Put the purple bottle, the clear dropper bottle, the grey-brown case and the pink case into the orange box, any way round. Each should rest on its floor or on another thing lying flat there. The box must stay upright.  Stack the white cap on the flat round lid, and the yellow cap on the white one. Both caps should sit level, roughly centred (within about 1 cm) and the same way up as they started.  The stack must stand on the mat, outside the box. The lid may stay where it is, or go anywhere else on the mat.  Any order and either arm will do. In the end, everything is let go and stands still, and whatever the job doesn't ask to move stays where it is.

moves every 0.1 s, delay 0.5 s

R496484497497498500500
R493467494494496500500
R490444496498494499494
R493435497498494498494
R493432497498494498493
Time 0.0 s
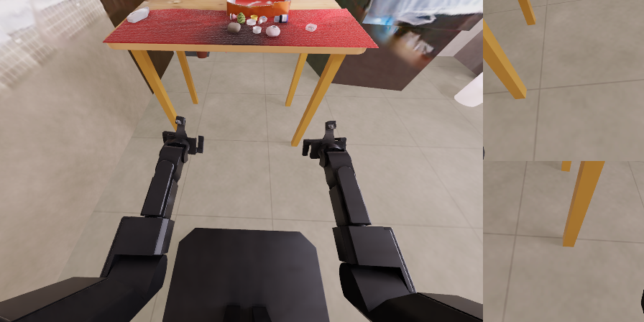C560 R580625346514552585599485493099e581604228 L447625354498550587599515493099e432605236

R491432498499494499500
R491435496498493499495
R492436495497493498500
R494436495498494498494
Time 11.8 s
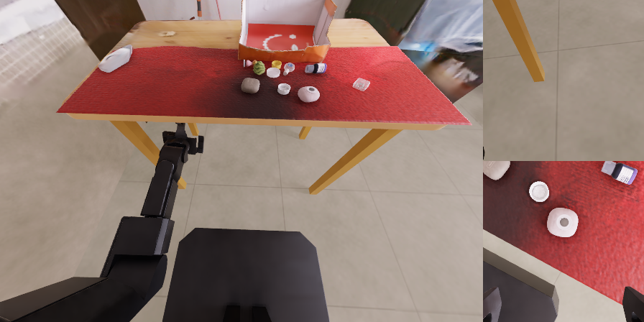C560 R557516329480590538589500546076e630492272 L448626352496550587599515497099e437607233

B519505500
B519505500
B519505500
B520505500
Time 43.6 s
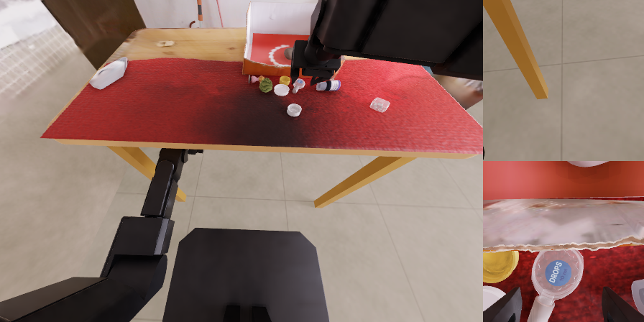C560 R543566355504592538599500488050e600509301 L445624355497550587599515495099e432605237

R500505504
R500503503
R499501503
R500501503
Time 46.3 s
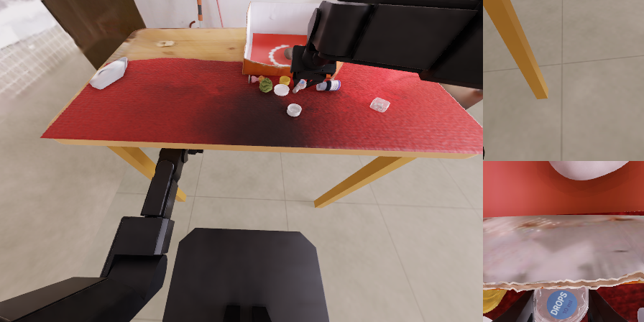C560 R544570358505593538599500486031e599510302 L445624355497550587599515495099e432605237

R480492526500498499490
R476494526500498499490
R477493528501498500490
R479492529502498500490
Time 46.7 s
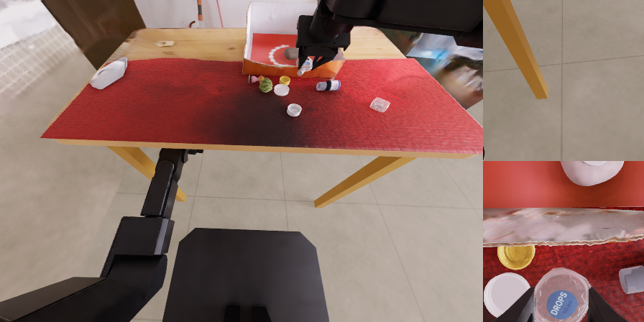C560 R542554357503592538600500490031e598500301 L445624355497550587599515495099e432605237

R480494529502499500490
R479495529501499500490
R478496528501498500490
R480498529501499500490e469506508
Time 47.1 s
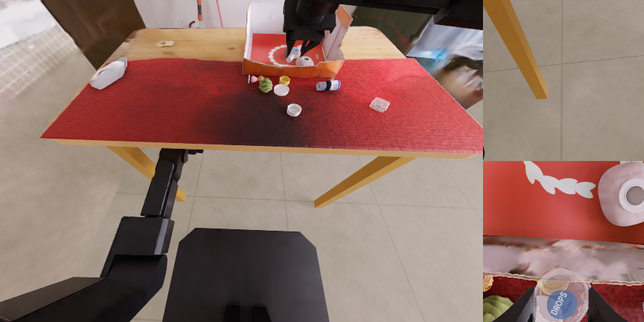C560 R533552365501593538600500496031e590497304 L445624356497550587599515495099e432605237

R483508526501499500490
R483517522
R491521513
R496519507
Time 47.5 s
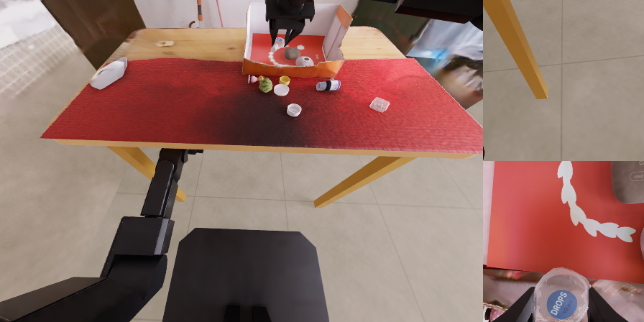C560 R524550376499592539600500502031e579497308 L445624356497550587599515495099e432605237

R499518503
R499509502
R498506501
R497505502
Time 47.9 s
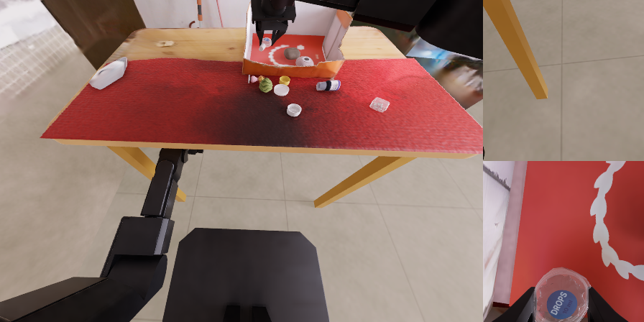C560 R517555384498592539600500505031e570501311 L445624356497550587599515495099e432605237

R497509501
R497508501
R497504501
R497503501
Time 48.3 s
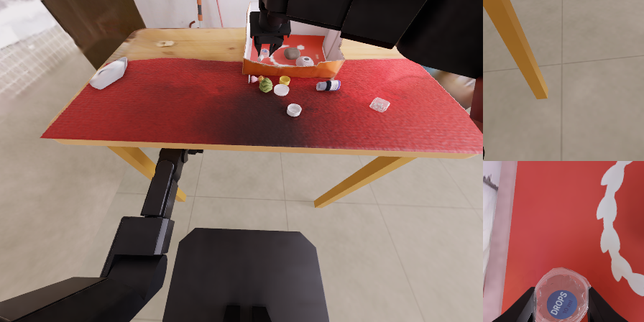C560 R518562385499592539600500504031e568506312 L445624356497550587599515495099e432605237

R497505501
R497505501
R497501501
R497497501
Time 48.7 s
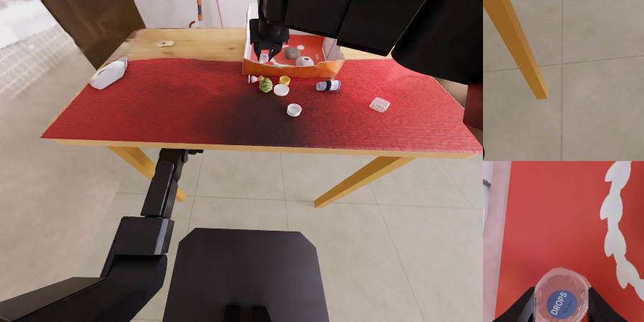C560 R518566385499592539600500504031e568508313 L445624356497550587599515495099e432605237

R497496501
R497496501
R497496501
R497497501
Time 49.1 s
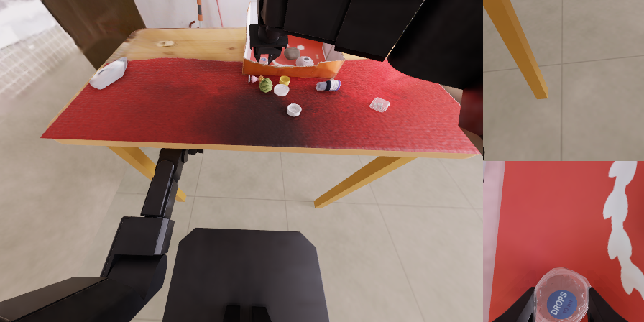C560 R518568385499592538600500504031e568509313 L445624356497550587599515495099e432605237

R498498501
R500498501
R500498501
R500498501
hold
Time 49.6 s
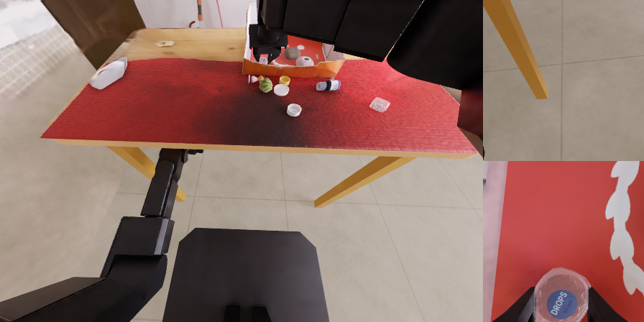C560 R517568385498592539600500504031e568510313 L445624356497550587599515495099e432605237

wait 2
R500500500500499500517
R500499500500499500517
R501495498500500500514
R501490496
R501479493
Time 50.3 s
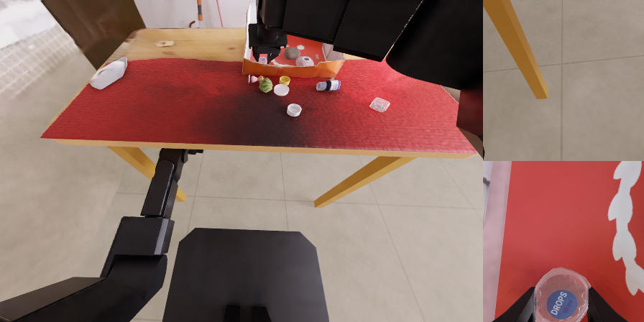C560 R517568386498592539600500504031e568510313 L445624356497550587599515495099e432605237

R501470489
R506463485500498500505
R514461482498499500505
R524471482498500500508
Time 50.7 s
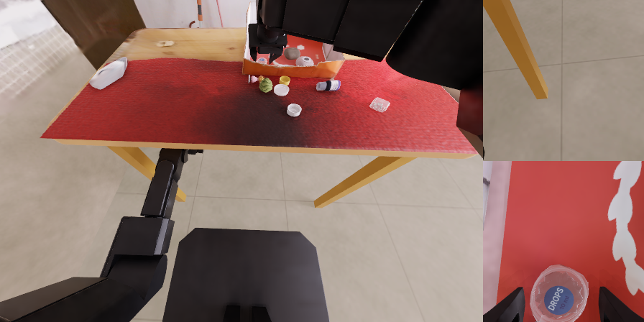C560 R517568385498592539600500504046e568509313 L445624356497550587599515495099e432605237

R530482482498499500507
R536496480496499500509
R538499481497499499506
R537498481497499499509
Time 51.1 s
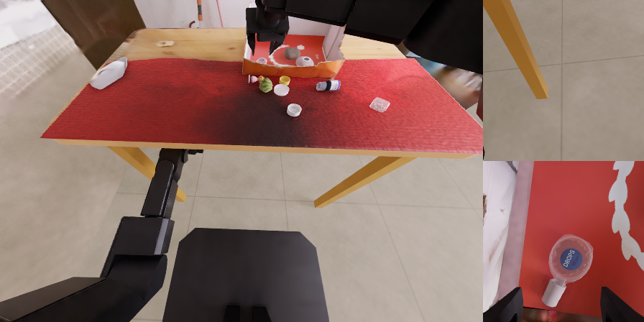C560 R516557380498593538600500505049e570503311 L445624356497550587599515495099e432605237

R536499479497499499507
R538500480497499499509
R538501479496499499506
R538500480496500499507
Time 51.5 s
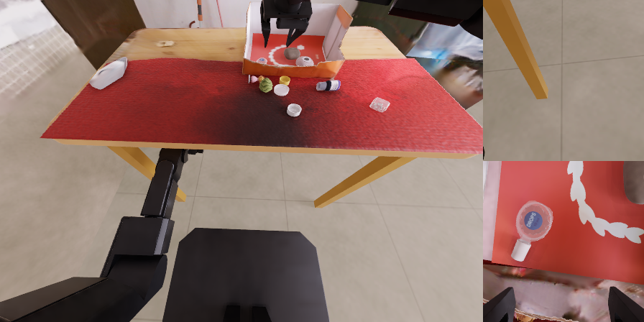C560 R525551374498594535600501505059e581497308 L445624356497550587599515495099e432605237

R537500480497500499505
R537500479497499500500
R537502478496499500500e531490477
R526501486e518488484
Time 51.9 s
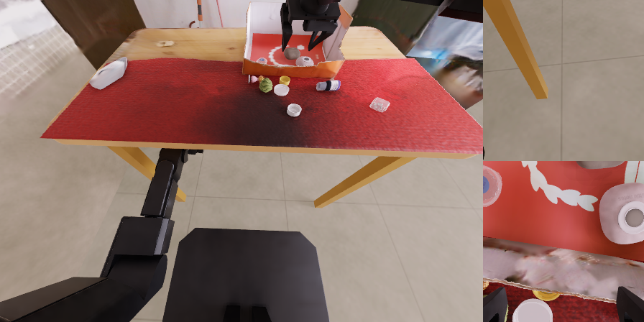C560 R538550367498595531600500506069e594496302 L445624356497550587599515495099e432605237

R523503489499500498500
R520509487497499499500
R524513485496500499500
R519510490
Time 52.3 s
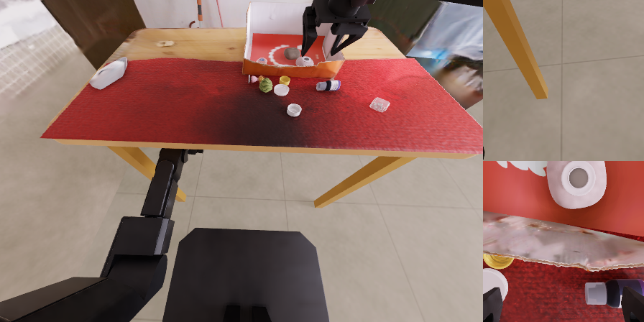C560 R550551359497596526600501507074e604495296 L445624355497550587599515495099e432605237

R510512492
R507514493
R509517492e505501496
R510518491497501500500e505500496
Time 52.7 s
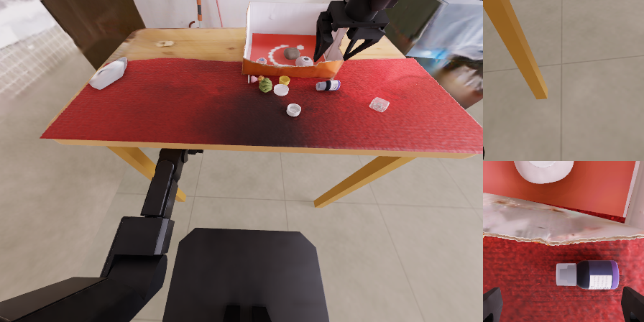C560 R557551356498597525600500507074e610493292 L445624355497550587599515495099e432605237

R511514492
R509509493
R509511493
R509512493
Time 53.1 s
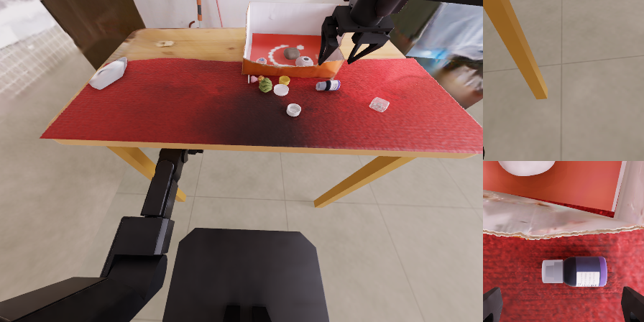C560 R559553355498597524600500507074e612494290 L445624355497550587599515495099e432605237

R508512492
R507510492497500500500
R507508493
R507508494
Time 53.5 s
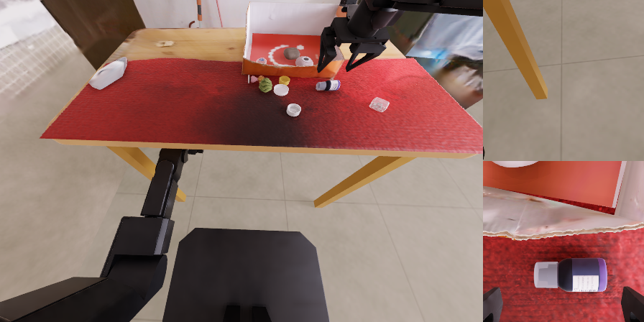C560 R560557354498597524600500507074e612494290 L445624355497550587599515495099e432605237

R507508494
R507508494
R505506495
R502503497
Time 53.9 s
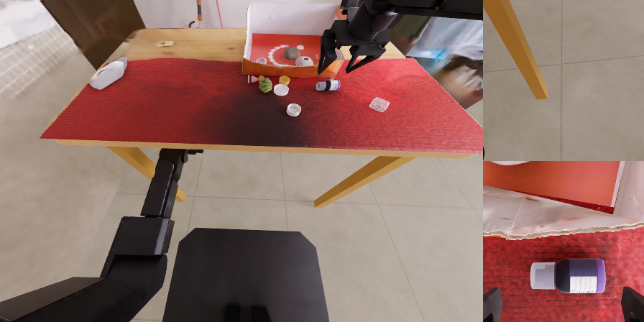C560 R561558354498597524600500507074e612494290 L445624355497550587599515495099e432605237

R500501498
hold
hold
hold
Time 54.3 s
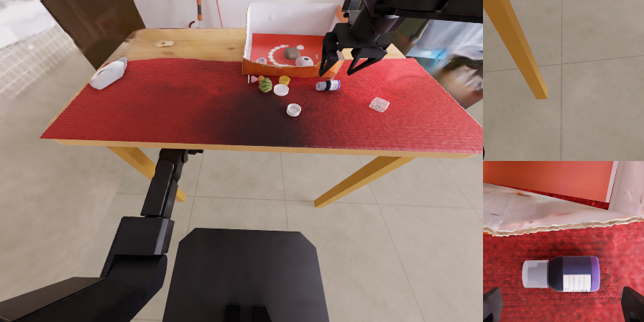C560 R562559353498597523600500506074e613495289 L445624355497550587599515495099e432605237

hold
R500508501
R500514502
R500517501
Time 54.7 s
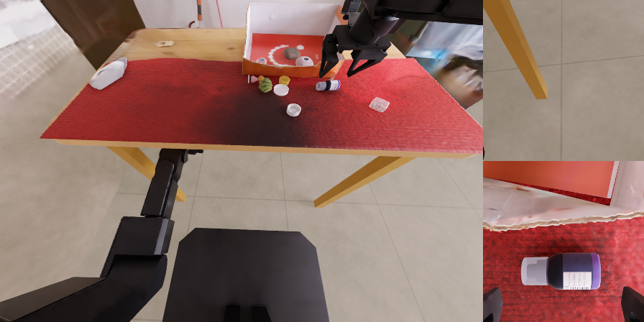C560 R562559353498597522600500507074e613495289 L445624355497550587599515495099e432605237

R500513503
R500508504
R500507504
R500507505
R500507505
R499507505
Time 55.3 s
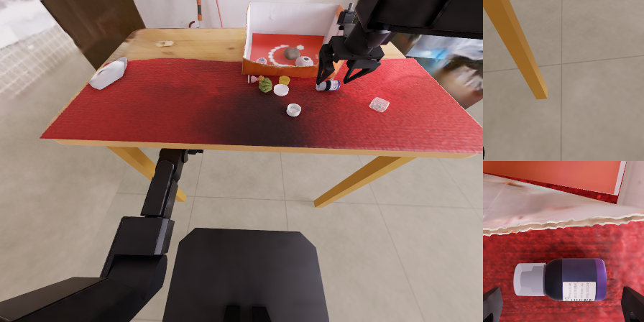C560 R562565352498598521600501507074e614498290 L445624355497550587599515495099e432605237

R499504505
R499502505
R499499505
R499499505
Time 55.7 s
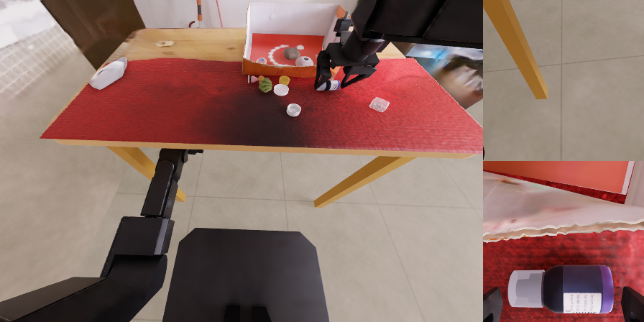C560 R562568352498598521600501507074e614499290 L445624355497550587599515495099e432605237

R499499505
R499499505
R498499504
R497500502
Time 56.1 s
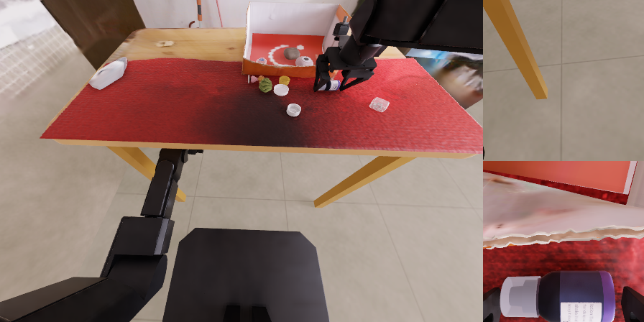C560 R562569352498598521600501507074e614501291 L445624355497550587599515495099e432605237

R497500501
R498500501
hold
hold
hold
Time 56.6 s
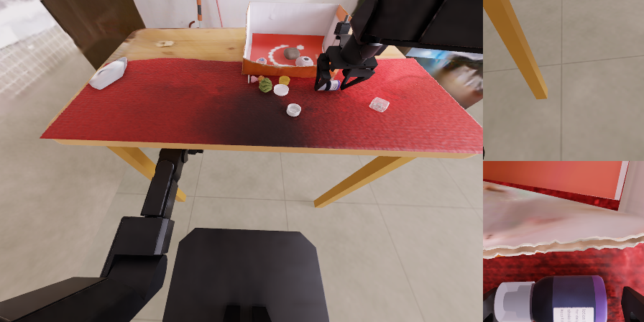C560 R563569353498598522600501506074e613501291 L445624355497550587599515495099e432605237

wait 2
R499500500500500500469
R499500500500500500469
R500500500500500500482
R500500500500500500488
R500500500500500500488
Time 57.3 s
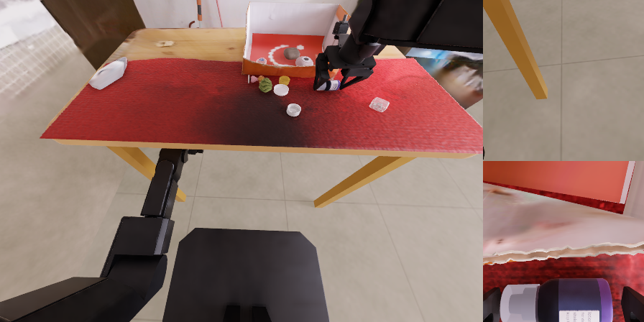C560 R562569354498598522600500506074e613501291 L445624355497550587599515495099e432605237

R501500500500500500488
R500482500
R500464500
R494449508502495500490
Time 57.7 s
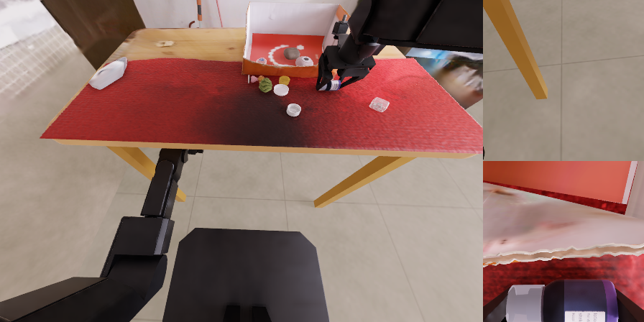C560 R562569354498598522600500507056e613500291 L445624355497550587599515495099e432605237

R487445513503490500490
R481462519503490500490
R477476523503491500490
R476488524501492501490
R475491525501492501490
R476493526501493501490
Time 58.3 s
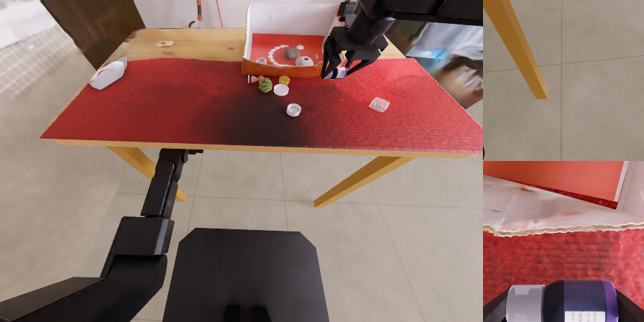C560 R561558354497598520599500512056e612495290 L445624355497550587599515495099e432605237

R475496525501493501490
R475498524501492500490e470497514
R475498524501492500490e468496513
R476498524500493500490
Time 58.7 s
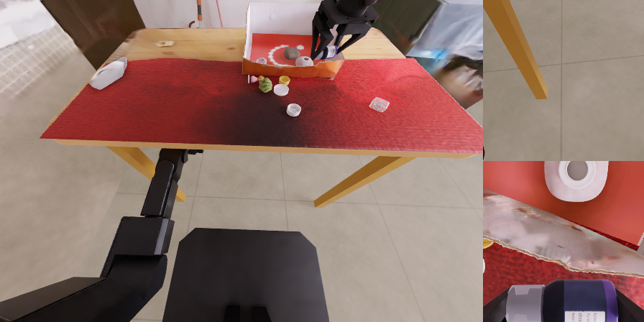C560 R551551362494598520596500528056e604490295 L445624355497550587599515495099e432605237

R477497525500494501490
R479506523500494501490
R482516520500495501490
R490522513
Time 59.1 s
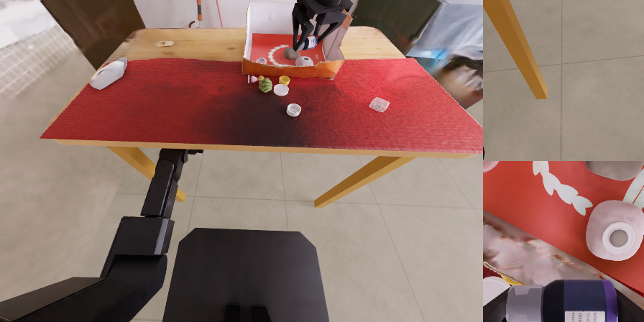C560 R541551371491598520591500541056e593491301 L445624356497550587599515495099e432605237

R498522507
R502519502
R502511501e497501501
R501509500e496499501
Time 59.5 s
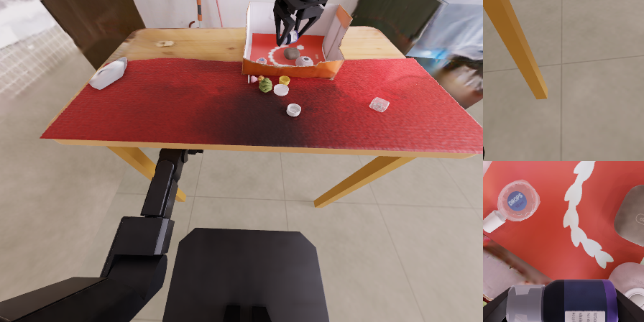C560 R531552379489598519585500552056e581492306 L445624356497550587599515495099e432605237

R501508500
R499506500
R499507499
R499510499
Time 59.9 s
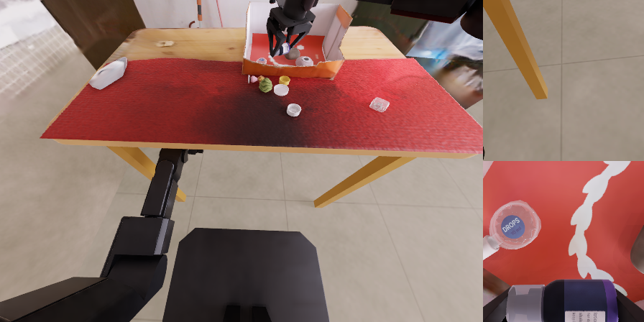C560 R529560382488597519585501552056e578497309 L445624356497550587599515495099e432605237

R499510499
R499509499
R500506500
R500504500
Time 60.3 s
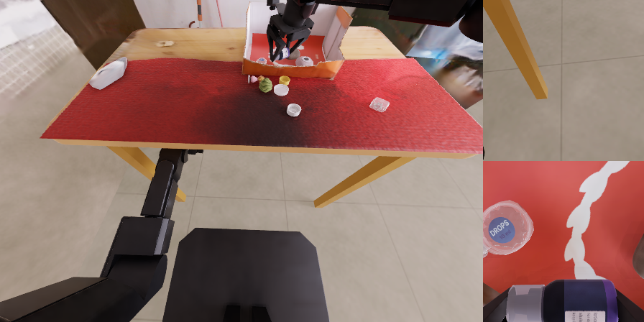C560 R529563382488597519585500552056e577497309 L445624356497550587599515495099e432605237

hold
hold
hold
R500500500500499500515
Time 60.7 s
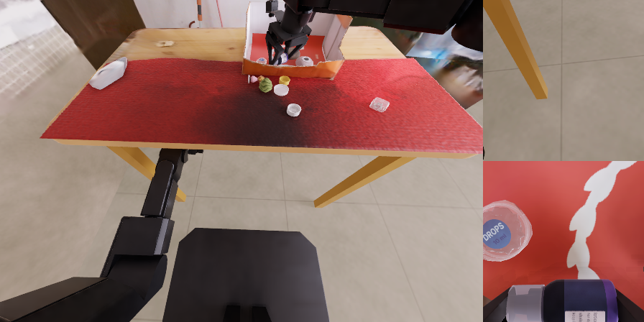C560 R529566382488597519585501552056e577499309 L445624356497550587599515495099e432605237

R499499500500499500515
R501495499500500500511
R501491498
R502480496
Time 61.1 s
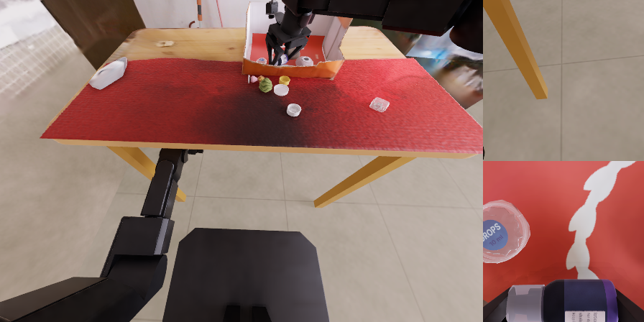C560 R529567382488597519585501552056e577500310 L445624356497550587599515495099e432605237

R503470495
R503458490
R508455487502501501500
R508466477501502502500
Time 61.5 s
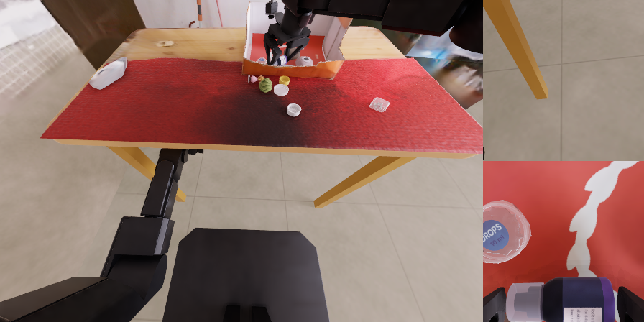C560 R529567382488598519585501553069e577499309 L445624356497550587599515495099e432605237

R504477468
R500489461500498501500
R500492460500499501500
R499493459
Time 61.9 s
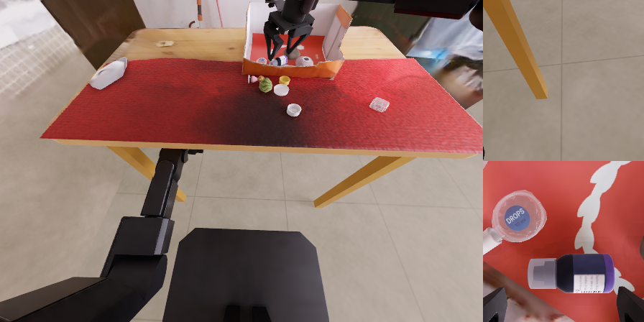C560 R529559379490598518585499552069e578494308 L445624356497550587599515495099e432605237

R501494460
R501493473
R501497478500499501500
R502500480
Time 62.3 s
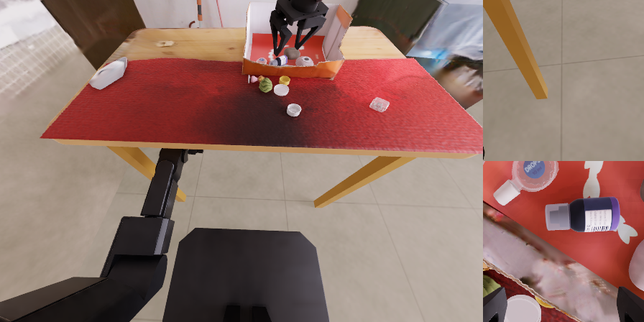C560 R530553369491598519587499548069e587488303 L445624356497550587599515495099e432605237

R502501476
R503499484500500502500
R503501490
R504504494
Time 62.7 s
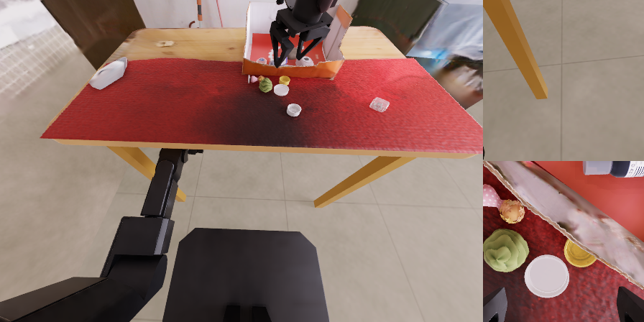C560 R530553357491598519587499549069e592487300 L445624356497550587599515495099e432605237

R504506494
R505508493
R505508493
R505507494
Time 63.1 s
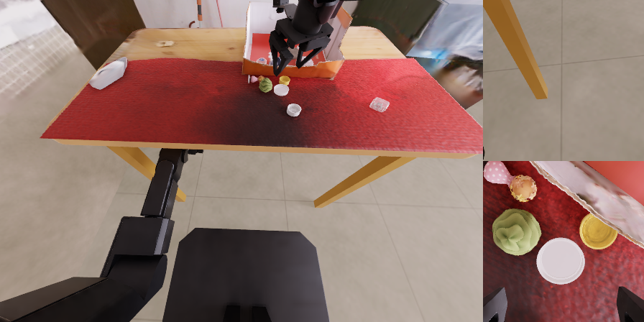C560 R529555352491598519588499548069e594487299 L445624356497550587599515495099e432605237

R506508494
R506508494
R506505495
R506502497
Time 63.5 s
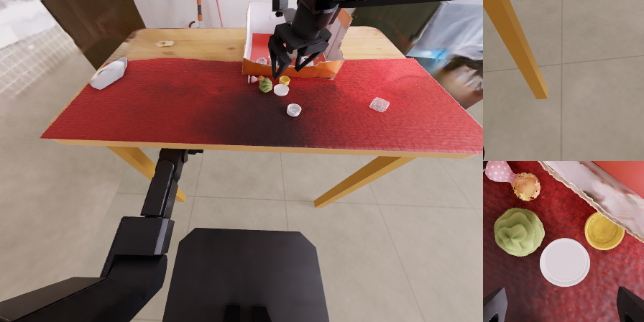C560 R528557351490597520588499548069e594488300 L445624356497550587599515495099e432605237

R506501497
R506501497
R506501497
R506501498
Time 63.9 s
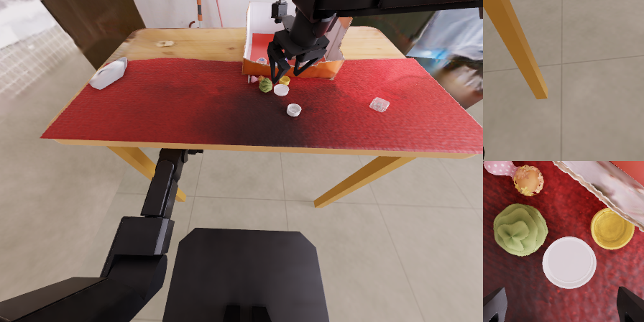C560 R528560350489597520588500548069e595489300 L445624356497550587599515495099e432605237

R505500499
R502500499
hold
hold
hold
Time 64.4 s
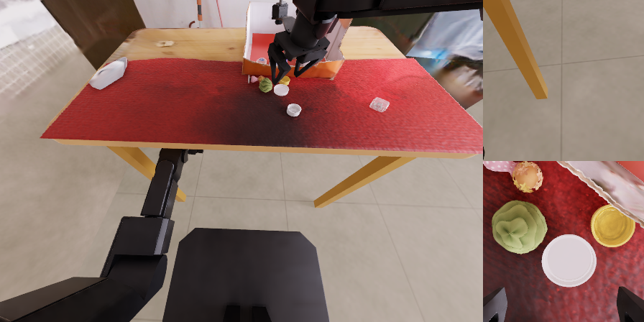C560 R529560349489597520588500548069e595489300 L445624355497550587599515495099e432605237

hold
hold
hold
R500505501
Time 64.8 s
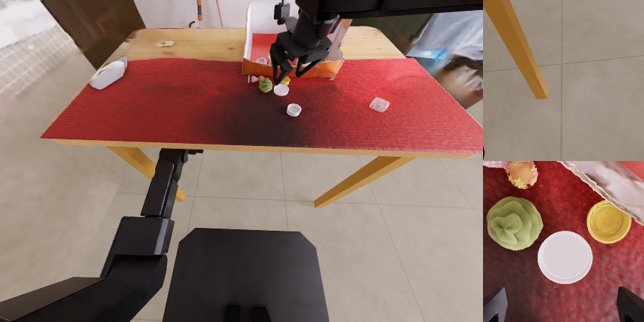C560 R530560349489597520588500548069e596490299 L445624355497550587599515495099e432605237

R501510503500501500500
R501516503
R500515504
R499512504
R498508506
R498507506
R498508506
R497508505
